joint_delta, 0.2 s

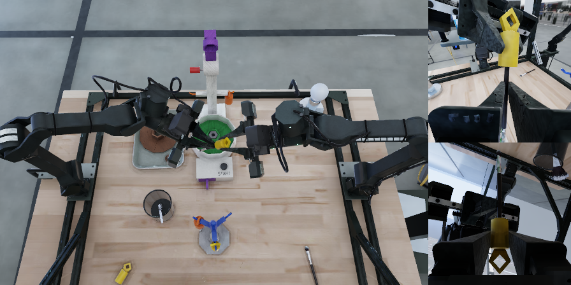R joints -6 80 66 -4 -6 -22, 29 -15 315, -1 95 -31, -94 -11 -33, 22. L joints 19 85 60 5 38 18, 44 17 277, -33 -91 -24, -93 36 -9, 5. Camera -294 4 1020, 42 1 -91, 0 -100 -1

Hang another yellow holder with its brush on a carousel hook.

R500500500500500500478 L496502511491495497495
